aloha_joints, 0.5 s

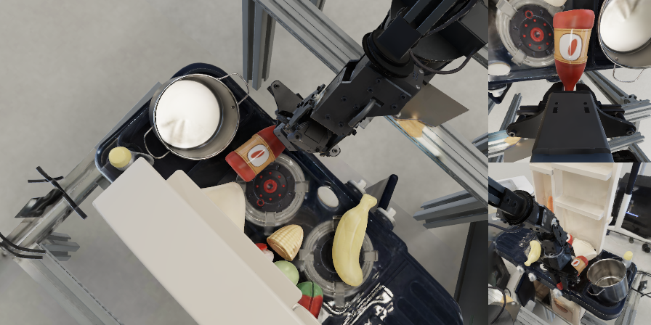R joints -2 -8 58 -16 41 16, 172 -43 44, -3 -21 -98, -11 -97 21, 16. Camera 321 13 751, -11 -10 -99, -66 75 0
[-0.033, -0.135, 1.007, -0.277, 0.708, 0.271, 0.30]

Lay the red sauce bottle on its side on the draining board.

[0.072, -0.296, 0.922, -0.228, 0.952, 0.288, 0.00]
